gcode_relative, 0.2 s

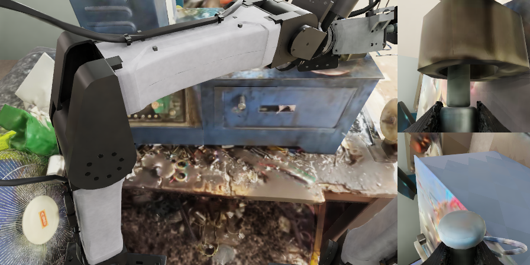R 417 -323 288, 74 25 -62, -60 -16 -78, 19. L 378 -197 292, 78 -44 -45, -55 -13 -82, 30. Camera -97 -4 564, 64 9 -76, 8 -100 -5

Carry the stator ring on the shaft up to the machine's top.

T1 G91 G1 X0.2 Y0.1 Z-0.4 A-0.2 B0.0 C0.0 S0.0
T2 G91 G1 X-0.5 Y-0.1 Z-0.4 A0.0 B0.0 C0.0 S0.0
